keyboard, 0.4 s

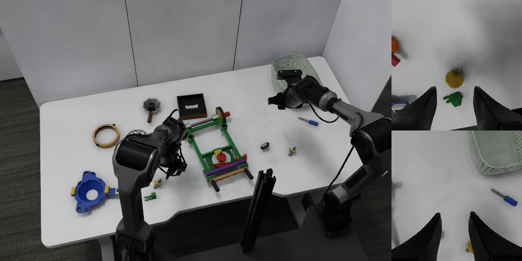R 299 1047 865, -5 87 48, 100 1 10, 30. L -112 1161 665, -23 97 -10, 93 19 -31, 40. Camera 1231, 0 81 58, 100 0 0

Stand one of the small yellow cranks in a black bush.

L> d3 f4 s2 k1 e4 j2
